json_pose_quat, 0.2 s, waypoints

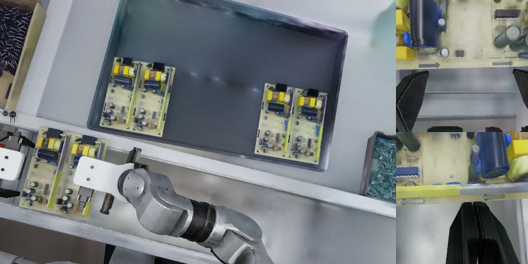R 174 185 68, 7 62 -78, 100 -3 6, 0. L 148 329 74, 0 -46 -89, -100 -2 1, 82. Camera 152 -1 851, 18 4 -98, 23 -97 0
{"right": {"position": [0.174, 0.185, 0.068], "rotation": [0.208, -0.671, -0.663, -0.259], "gripper": 0.000}, "left": {"position": [0.148, 0.329, 0.074], "rotation": [0.172, 0.694, -0.679, 0.165], "gripper": 0.082}}

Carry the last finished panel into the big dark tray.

{"right": {"position": [0.182, 0.179, 0.081], "rotation": [0.221, -0.653, -0.671, -0.271]}, "left": {"position": [0.165, 0.298, 0.076], "rotation": [0.194, 0.671, -0.689, 0.192]}}
